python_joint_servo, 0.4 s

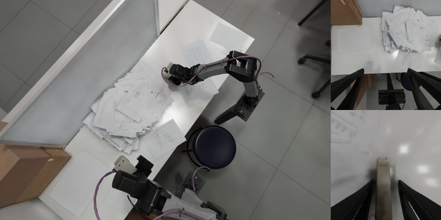R joints 22 118 64 -3 12 17, 445 -171 21, 56 0 -83, 1 -100 1, 49. L joints 12 74 90 -78 7 12, 278 348 321, 49 -3 -87, -3 -100 1, 90. Camera 204 217 1166, 13 -17 -98, -80 -60 0
right.servo_j([0.377, 2.067, 1.119, -0.060, 0.213, 0.304])
right.gripper.move(0.049)
left.servo_j([0.203, 1.286, 1.572, -1.361, 0.125, 0.204])
left.gripper.move(0.090)

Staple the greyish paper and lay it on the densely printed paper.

right.servo_j([0.375, 2.057, 1.117, -0.063, 0.211, 0.301])
right.gripper.move(0.050)
